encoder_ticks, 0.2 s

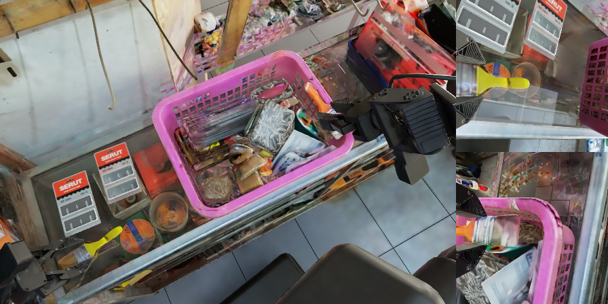R joints -87 -108 73 -146 41 -44 59, 335 -338 194, 59 -6 -81, -1 100 -8, 35. L joints 82 105 60 -92 44 -4 -55, 425 286 39, 5 -64 -76, -100 -7 -1, 44. Camera 179 48 840, 30 -21 -93, -58 -82 0
1062,820,2879,385,2513,1553,2716,35,2983,3246,2730,1002,2551,2005,1419,44

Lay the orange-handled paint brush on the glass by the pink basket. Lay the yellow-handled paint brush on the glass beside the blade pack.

1062,820,2879,385,2513,1553,2716,18,2981,3265,2703,1031,2556,1971,1422,26
